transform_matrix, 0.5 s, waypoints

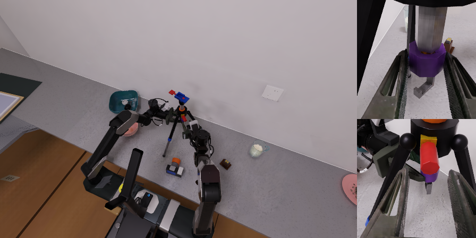R 401 -77 289, 70 70 -13, 71 -70 1, 34. L 470 -10 209, 9 -99 6, -100 -9 0, 31. Camera -161 -277 1152, 54 24 -81, 41 -91 0
right matrix: 0.089 0.712 0.697 0.401 0.097 -0.703 0.705 -0.077 0.991 0.005 -0.132 0.289; gripper: 0.034
left matrix: -0.001 -0.996 0.092 0.470 0.055 -0.092 -0.994 -0.010 0.998 0.005 0.055 0.209; gripper: 0.031

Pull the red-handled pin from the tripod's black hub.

right matrix: 0.089 0.712 0.697 0.401 0.099 -0.702 0.705 -0.077 0.991 0.006 -0.132 0.289; gripper: 0.033
left matrix: -0.001 -0.996 0.094 0.470 0.055 -0.094 -0.994 -0.007 0.998 0.004 0.055 0.210; gripper: 0.046
